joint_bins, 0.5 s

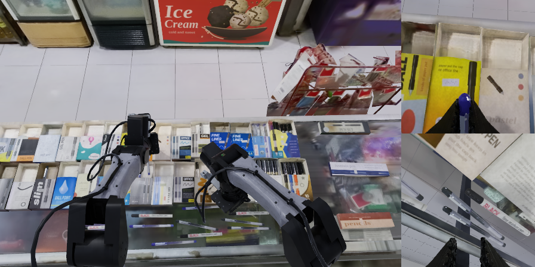R joints 33 109 83 -77 0 -6, 249 -66 87, -19 -12 -97, 62 -79 -2, 22. L joints -4 110 71 -14 -5 -6, 484 208 82, 61 3 -80, 6 -100 1, 8. Camera 40 48 934, 48 -3 -88, -4 -100 1

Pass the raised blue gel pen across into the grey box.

132 124 122 131 132 115 58 128 133 131 122 129 128 0
